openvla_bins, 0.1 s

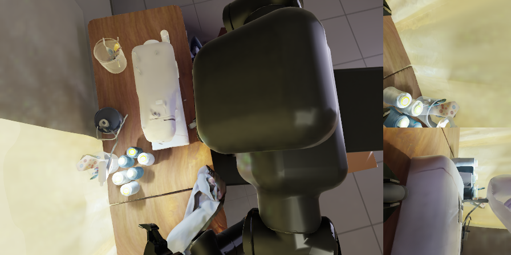R 25 -21 938, -87 48 14, -46 -88 13, 22. L -181 360 625, -80 -9 60, 22 -96 15, 107. Camera 942, 0 -15 -99

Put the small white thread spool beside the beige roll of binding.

130 126 119 128 128 128 23 128 128 128 128 128 128 255
